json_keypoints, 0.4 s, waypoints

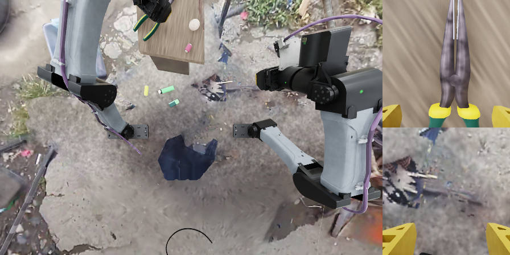R 200 -261 244, 41 10 -91, 24 -97 1, 52. L 414 101 262, 34 -25 -91, -70 -71 -7, 65. Camera 47 -6 725, -4 0 -100, -1 -100 0
{"right": {"points": [151.3, -272.6, 353.4, 191.5, -226.0, 244.3, 209.0, -296.0, 244.7]}, "left": {"points": [373.1, 130.4, 370.7, 384.6, 70.3, 259.1, 444.0, 130.9, 265.0]}}

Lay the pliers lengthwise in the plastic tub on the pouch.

{"right": {"points": [151.3, -272.6, 353.5, 191.4, -225.6, 244.3, 209.1, -296.4, 244.7]}, "left": {"points": [377.5, 126.9, 339.9, 380.7, 71.8, 225.1, 440.1, 133.1, 229.1]}}
